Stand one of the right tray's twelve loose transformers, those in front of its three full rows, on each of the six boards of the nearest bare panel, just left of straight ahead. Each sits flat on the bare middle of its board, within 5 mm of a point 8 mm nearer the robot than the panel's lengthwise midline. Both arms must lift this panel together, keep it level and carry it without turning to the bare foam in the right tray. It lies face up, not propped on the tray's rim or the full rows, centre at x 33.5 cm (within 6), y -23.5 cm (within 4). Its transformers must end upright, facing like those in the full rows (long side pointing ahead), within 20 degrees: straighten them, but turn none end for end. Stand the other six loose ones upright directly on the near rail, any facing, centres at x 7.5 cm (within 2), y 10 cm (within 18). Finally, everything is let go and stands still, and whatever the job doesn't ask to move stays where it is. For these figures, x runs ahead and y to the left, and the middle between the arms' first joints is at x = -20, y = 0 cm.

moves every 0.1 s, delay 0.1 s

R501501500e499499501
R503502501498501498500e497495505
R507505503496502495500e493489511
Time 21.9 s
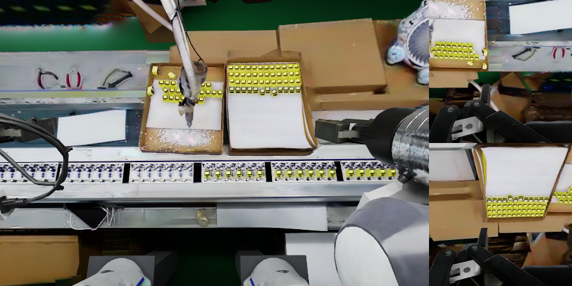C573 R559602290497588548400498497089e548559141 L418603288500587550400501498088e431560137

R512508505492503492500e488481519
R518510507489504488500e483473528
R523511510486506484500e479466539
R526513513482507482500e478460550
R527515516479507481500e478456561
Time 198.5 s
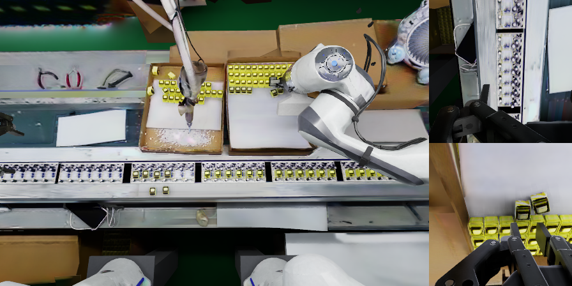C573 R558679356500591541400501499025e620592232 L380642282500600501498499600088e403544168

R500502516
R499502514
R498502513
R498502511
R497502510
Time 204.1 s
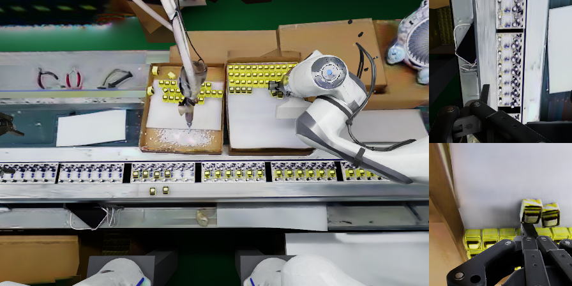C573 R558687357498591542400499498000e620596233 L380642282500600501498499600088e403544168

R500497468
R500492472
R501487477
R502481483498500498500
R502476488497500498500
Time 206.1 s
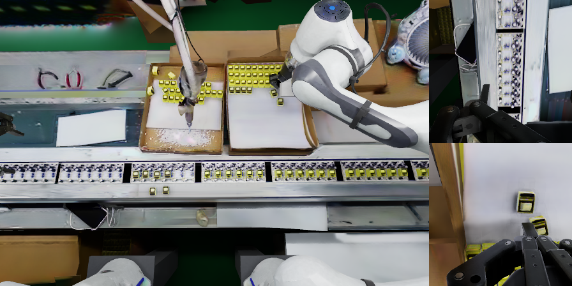C573 R558682351499600503400499497000e613592244 L380642282500600501498499600088e403544168

R503495494498498499500
R502497497
R501499498
R499501498
R498503498
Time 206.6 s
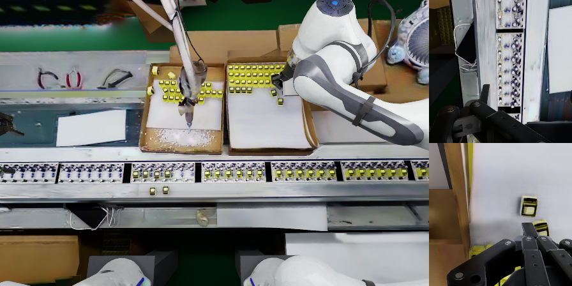C573 R559680349500600500400500495000e612589244 L380642282500600501498499600088e403544168

R497503499
R497502499
R497501500
R497500500
R498500500
R498500500
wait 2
R498500499501501501531
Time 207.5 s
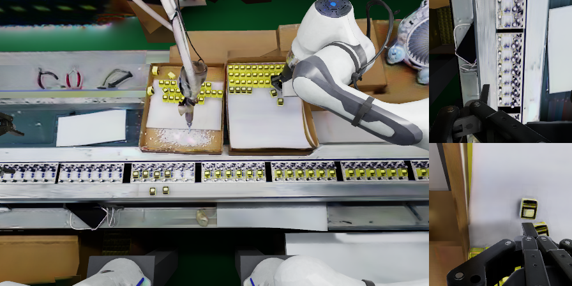C573 R559681349500600500400500495000e612589244 L380642282500600501498499600088e403544168

R498501498501501501531
R498501494501502501529
R498502491501504501516
R499502488501505501500
R499502487501506501500
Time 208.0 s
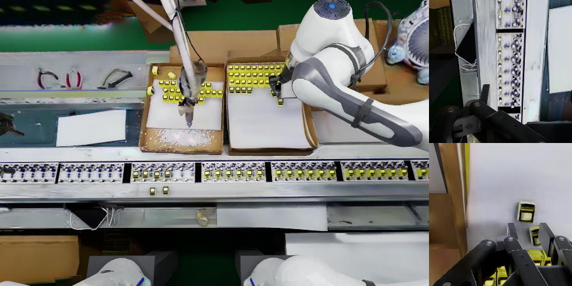C573 R558682347500600499400500495031e612589243 L380642282500600501498499600088e403544168

R499501488501505500500
R500500491501504500500
R500499495502503500500
R501497498502503499500
R501498500502503499500
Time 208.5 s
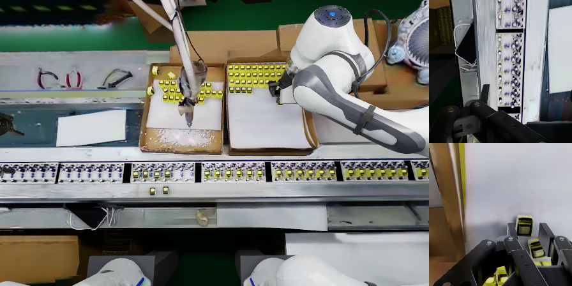C573 R558683344499600498400499498031e614589241 L380642282500600501498499600088e403544168

R501499500502503499500
R502502501502502499500
R502505501502502499500
R502506501502502499500
R503508502502502499500
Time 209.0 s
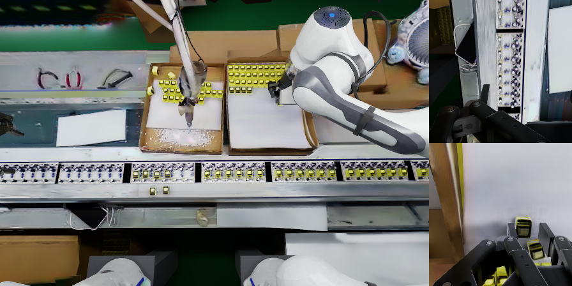C573 R557683343499600498400499498031e614589241 L380642282500600501498499600088e403544168

R503510502502502499500
R503509503502502499500
R502507504502502499500
R501505504503502499500
R501504505503502498500
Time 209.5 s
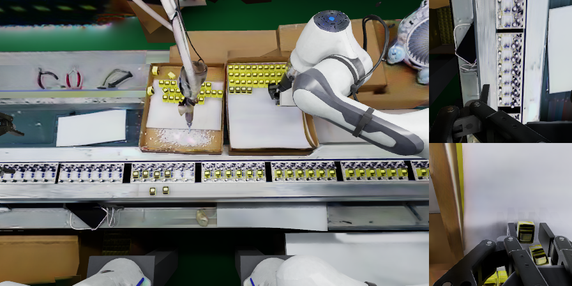C573 R558685342498600498400498499031e614589241 L380642282500600501498499600088e403544168

R501503505503502498500
R501503504502502498500
R500503503
R500503503
R499502502
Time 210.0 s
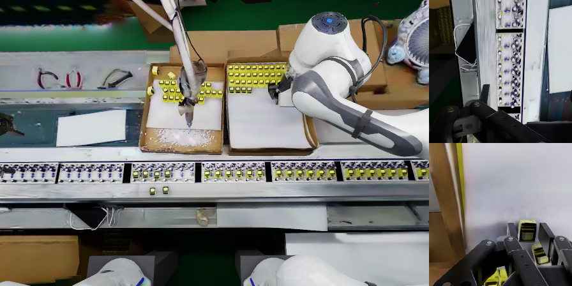C573 R558686343500600499400500500031e614589241 L380642282500600501498499600088e403544168

R499501502
hold
hold
hold
hold
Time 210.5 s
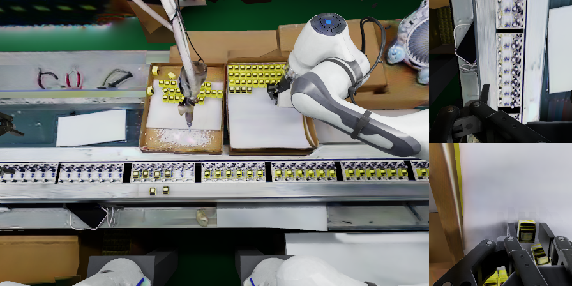C573 R558686343500600500400500501031e614590241 L380642282500600501498499600088e403544168

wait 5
R501499501500500500469
R501500501500500500469
R500500500500500500471
R500500500500500500484
R500500500500500500485
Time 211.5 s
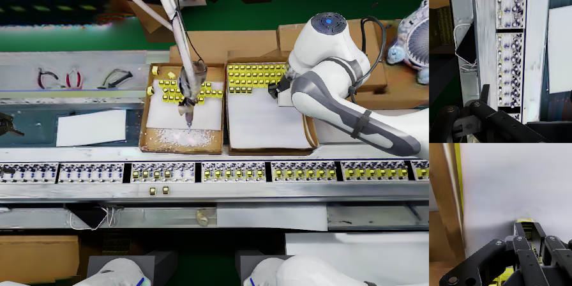C573 R558686344500600500400500501016e614590241 L380642282500600501498499600088e403544168

R500500500500500500485
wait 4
R500499500
R500497500
R500492500
R500488499
R500481499
R500477497
R498475492
R496475488
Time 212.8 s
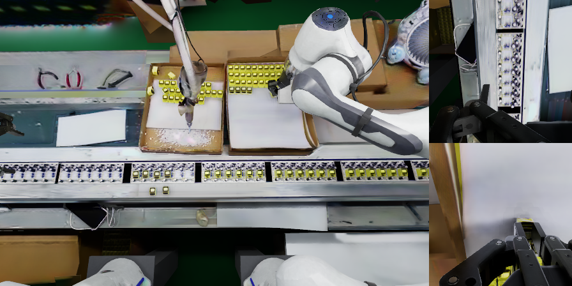C573 R557683345500600502400500500015e614589241 L380642282500600501498499600088e403544168

R490479481
R485483475
R479488467
R474492461
R473493458497499499490
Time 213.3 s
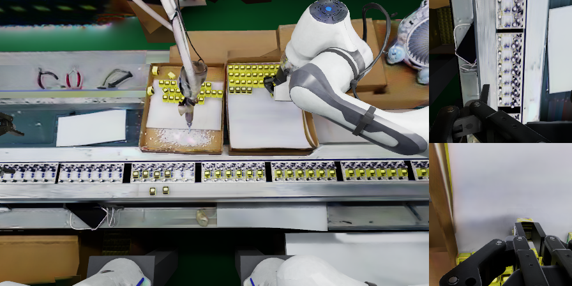C573 R551677344498600502400498500015e614588241 L380642282500600501498499600088e403544168

R473494457497499499490
R474494458
R474494458
R474494459
R474494459
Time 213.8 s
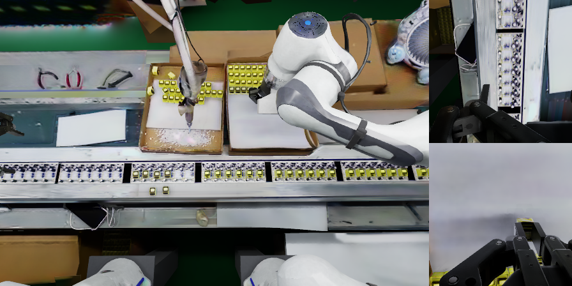C573 R540677334498600501400498499015e614587240 L380642282500600501498499600088e403544168

R474495460
R474495460
R474495461
R474495462
R474495462
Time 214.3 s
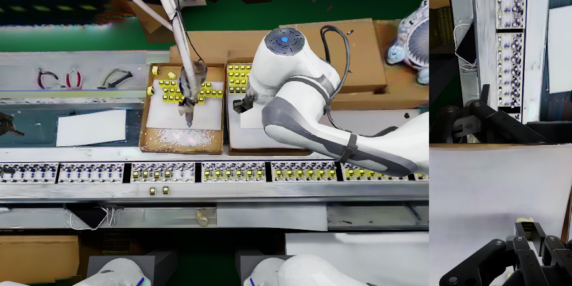C573 R528676323498600501400498499015e614586239 L380642282500600501498499600088e403544168

R473496463
R473496463
R472497464
R472497464499500497490
R472497465499499497490
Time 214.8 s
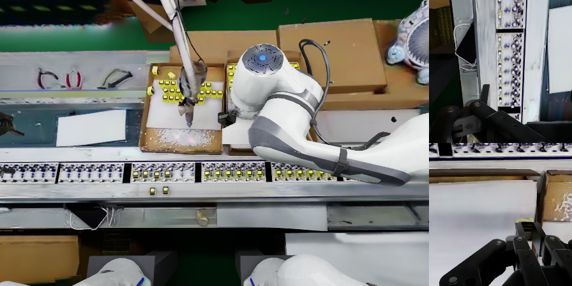C573 R517675313497600501400497499015e613584240 L380642282500600501498499600088e403544168

R472497465499499497490
R472497466499500497490
R472499467499500497490
R472500467499500497490
R471502469499500497490
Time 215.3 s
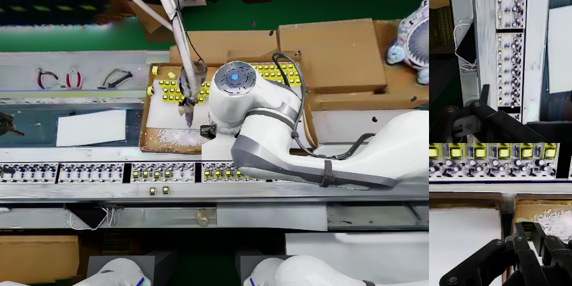C573 R506675304497600501400497498015e609582244 L380642282500600501498499600088e403544168

R471503470499500497490
R471504472499501497490
R471506473499501497490
R471507473
R471509474
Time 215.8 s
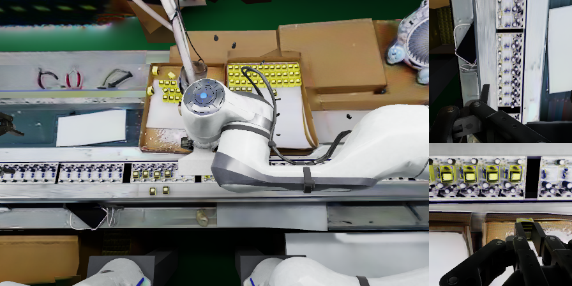C573 R491676294497600500400497498015e602581252 L380642282500600501498499600088e403544168

R472510474
R472510475
R473510477
R473509479501500497490
R475510482
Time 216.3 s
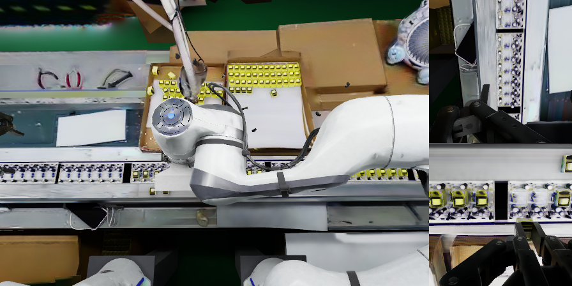C573 R480678286497600499400497498015e595580259 L380642282500600501498499600088e403544168

R477511486501500497490
R482514492502500497490
R487516496502500498490
R493518500502500498490
R499518502502501498490
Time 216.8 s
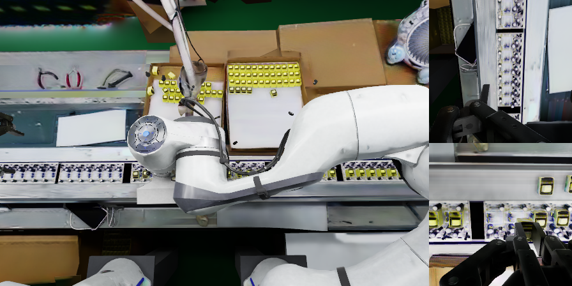C573 R471682279498600498400498497015e586580265 L380642282500600501498499600088e403544168

R502513504502501498490
R503512504503501498490
R503511504503500499490
R503509503
R503509502
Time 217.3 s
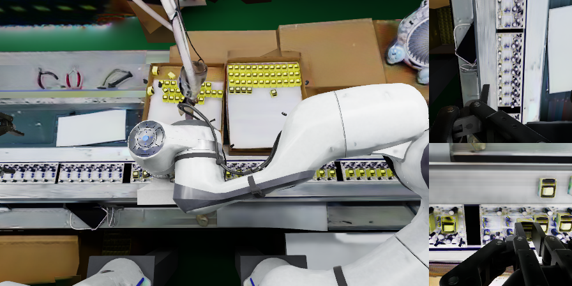C573 R470688279498600498400498497015e583581267 L380642282500600501498499600088e403544168

R503509502
R503509502
R503509502
R503508502
R502506502
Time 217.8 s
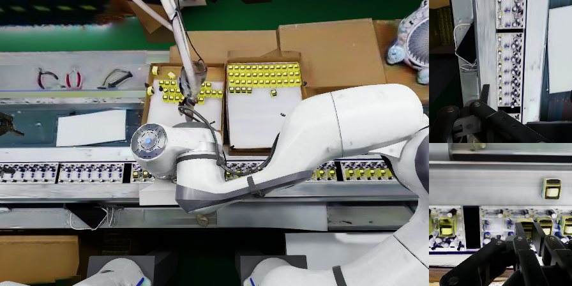C573 R470690279498600499400498497015e583582267 L380642282500600501498499600088e403544168

R502505502
R502504501
R502503501
R502502501
R502502501
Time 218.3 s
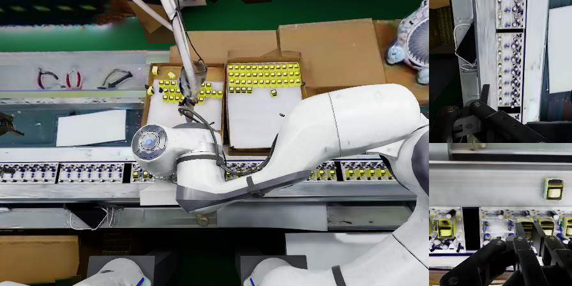C573 R470691279498600499400498497015e582582267 L380642282500600501498499600088e403544168

R502502501
R503501501
R503501502
R503500501
R503499501
R502499499
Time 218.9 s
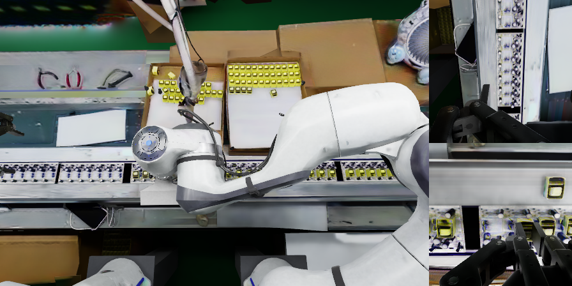C573 R470692280499600500400499497015e582581267 L380642282500600501498499600088e403544168

R501500498
R501500497
R500500496
R500500496
R500500497
R500501498
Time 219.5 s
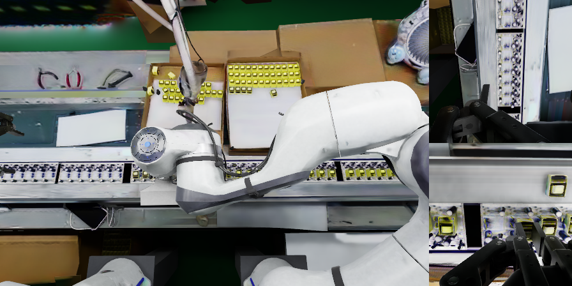C573 R471692280500600501400500497015e581579267 L380642282500600501498499600088e403544168

R499501500
R499502502
R498503502
R497504502
R497505502
R496506502
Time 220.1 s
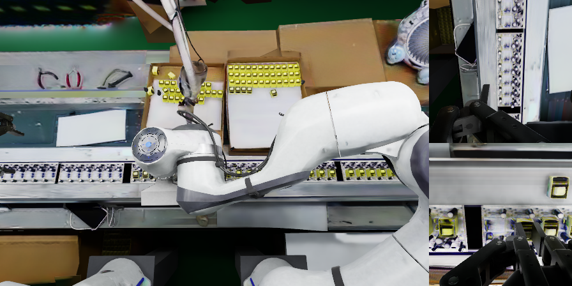C573 R471692280500600501400500497015e581579267 L380642282500600501498499600088e403544168

R496507503
R496508504
R495507505
R495506505
R496504505
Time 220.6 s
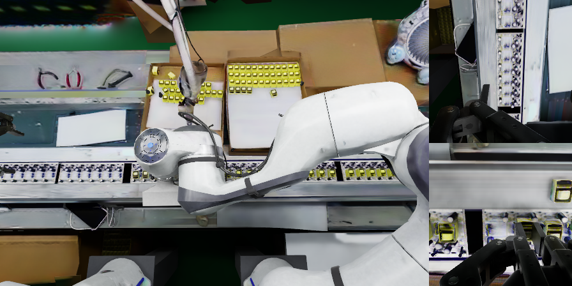C573 R472694279500600500400500497015e581580267 L380642282500600501498499600088e403544168

R498502506
R498501506
R499501506
R499501506
R499501506
R499501506
R499501506
R499501505
R499501504
R499501503
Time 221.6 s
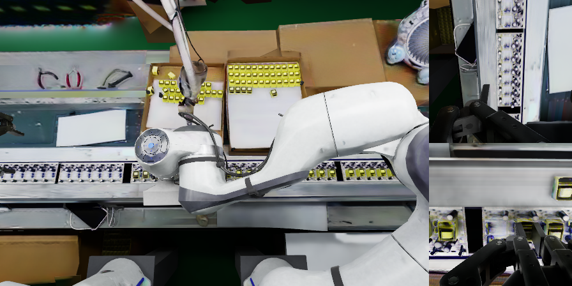C573 R472695280500600501400500497015e580580267 L380642282500600501498499600088e403544168

hold
hold
R498500498
R499500498
hold
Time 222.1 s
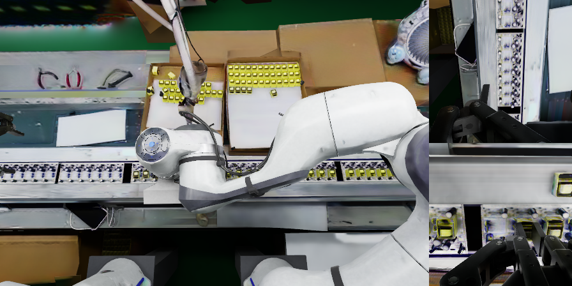C573 R471695281499600501400499497015e581581268 L380642282500600501498499600088e403544168

hold
hold
hold
hold
hold
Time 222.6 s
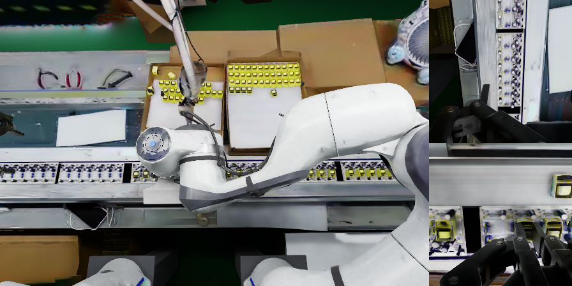C573 R471695281499600500400499498015e581581268 L380642282500600501498499600088e403544168

hold
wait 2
R500499500500500499514
R500499500500500499511
R499499500500500500511
hold
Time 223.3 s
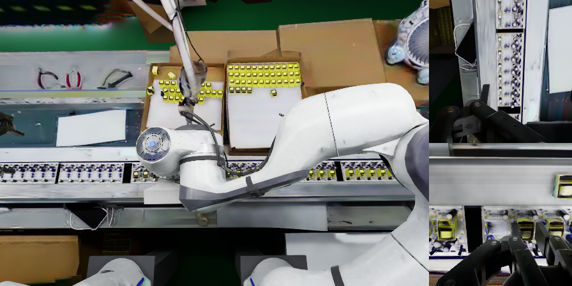C573 R472695281500600500400500497025e581581268 L380642282500600501498499600088e403544168

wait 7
R500498500
R500497500
R500492500
R500488500
R502482500
R504478499
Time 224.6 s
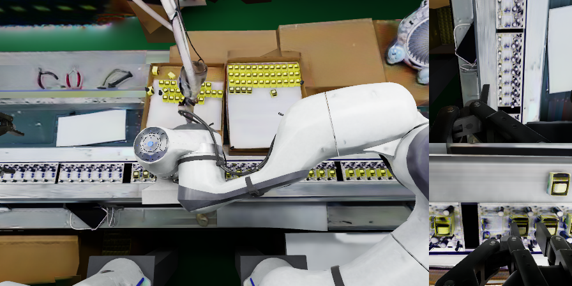C573 R470692281498600501400499497026e582581267 L380642282500600501498499600088e403544168

R509477501
R513477502
R521481504499499498500
R528484506499498498500
R535488507499497498500
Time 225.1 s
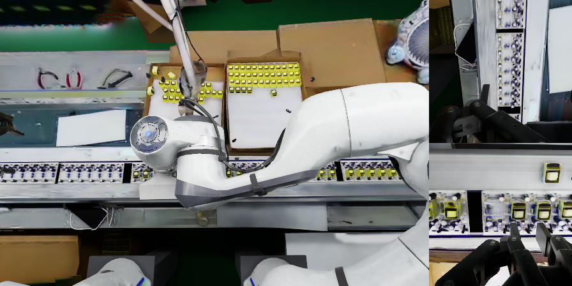C573 R472684285498600501400498496026e586579264 L380642282500600501498499600088e403544168

R540490508498497499500
R542492507498497499500
R543492507498497499500
R541492506498496499500
R540492505498496499500
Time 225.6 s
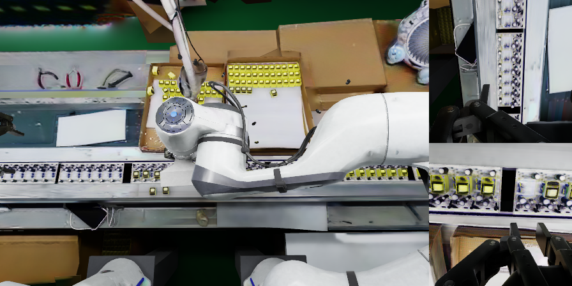C573 R484681292499600501400499492026e594578257 L380642282500600501498499600088e403544168

R538492505498496499500
R538492505498497500500
R537493506498497500500
R536493506498496500500
R534494508498496501500
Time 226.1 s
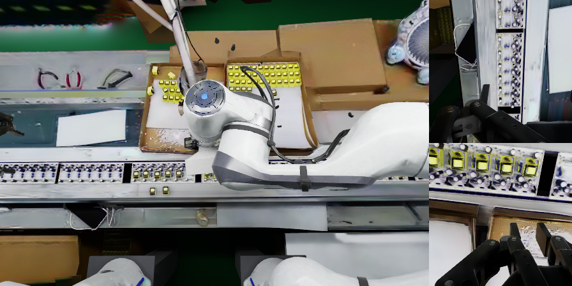C573 R498678299500600502401500488026e603578249 L380642282500600501498499600088e403544168

R532495509498496501500
R530497513497497501500
R529498517497497501500
R528499521497497501500
R527501523497497501500
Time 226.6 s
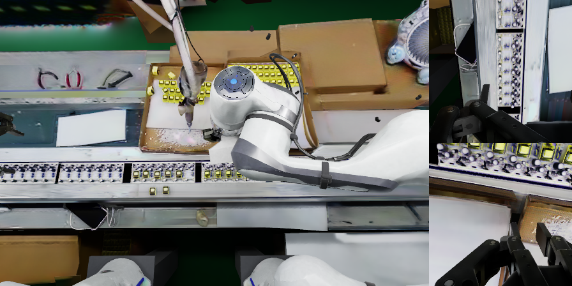C573 R512677307501600503402501482026e608579242 L380642282500600501498499600088e403544168

R527503523497497502500
R528504523497497502500
R528505523497497502500
R528505523497497502500
R528505524497497501500
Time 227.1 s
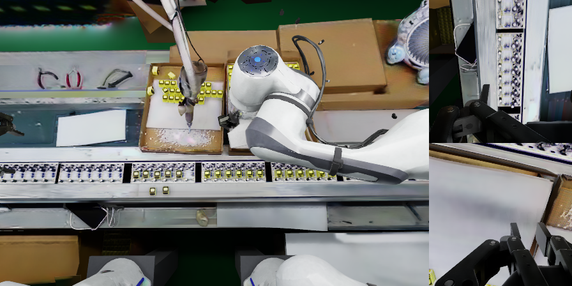C573 R521676317501600503402501478026e610580241 L380642282500600501498499600088e403544168

R528505524497497501500
R528505524497497501500
R528505525497496502500
R527505525498496502500
R527505525498497502500
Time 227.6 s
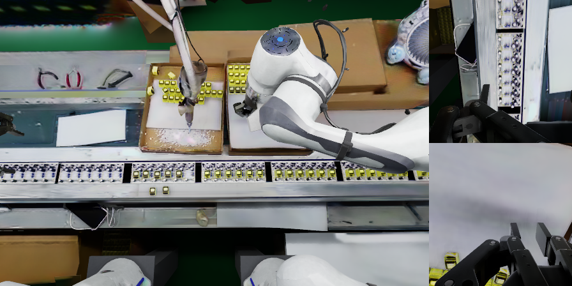C573 R532677327501600502404502473026e612583240 L380642282500600501498499600088e403544168

R527506525497497502500
R527506525497497501500
R527506526497497501500
R525506527497496501500
R523506526497496501500
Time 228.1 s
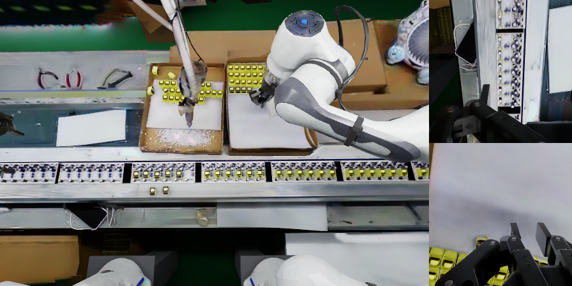C573 R544677338501600502405501469026e612586241 L380642282500600501498499600088e403544168

R520507524497497501500
R515507519498498501500
R511507516498498502500
R508507513498499501500
R507508512
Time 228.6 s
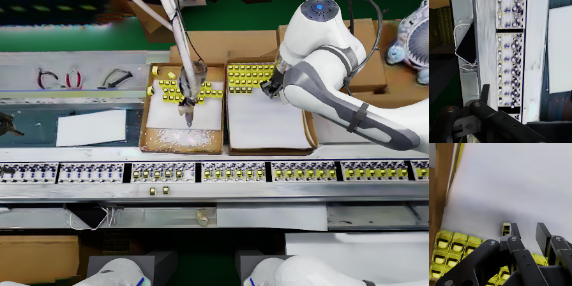C573 R551678346500600502406501466026e612588244 L380642282500600501498499600088e403544168

R506508511497499501500
R503507507
R502507507
R501507506
R502508507
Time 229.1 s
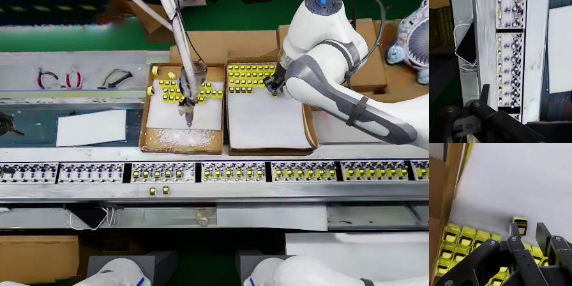C573 R553679349500600502406501465026e611589246 L380642282500600501498499600088e403544168

R501508505
R500508504
R499508504
R499507502
R499506501
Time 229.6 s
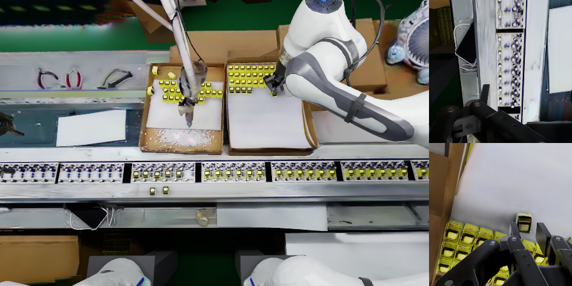C573 R553680351500600501406500465026e611590247 L380642282500600501498499600088e403544168

R500505500
R500505500
R500505500
R499504500
R499503500
hold
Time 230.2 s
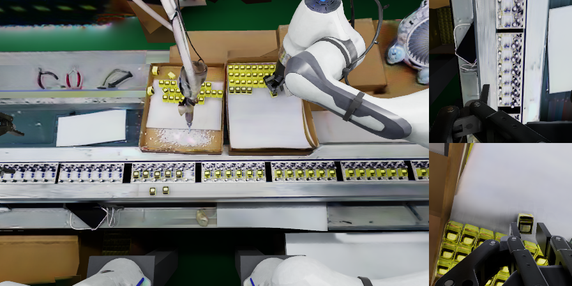C573 R553681352500600500406500465026e610591248 L380642282500600501498499600088e403544168

hold
hold
hold
hold
R500501499500501500506
R500502500500503500506
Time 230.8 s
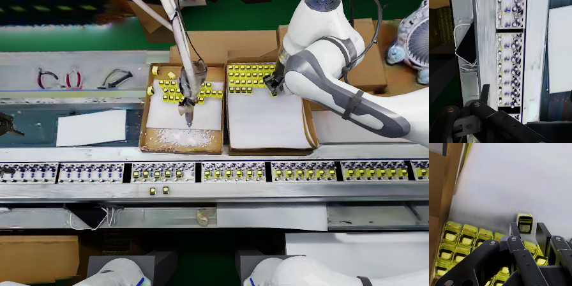C573 R553681352499600499406499465026e610591248 L380642282500600501498499600088e403544168

R499506500501505500505
R499509501501507500500
R498508501501507500500
R497509503501506500500
R497509504502505500500
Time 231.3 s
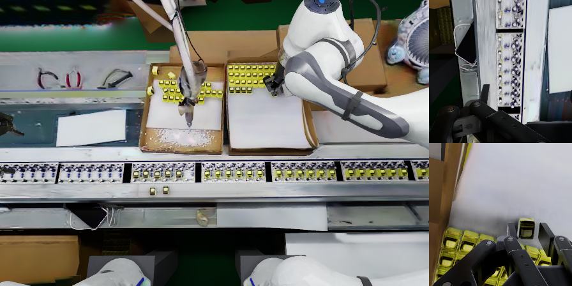C573 R554683351499600498405499468032e610592249 L380642282500600501498499600088e403544168

R497508505502504500500
R497508505503503500500
R498508506503503500500
R498507506503503500500
R498506506503503499500
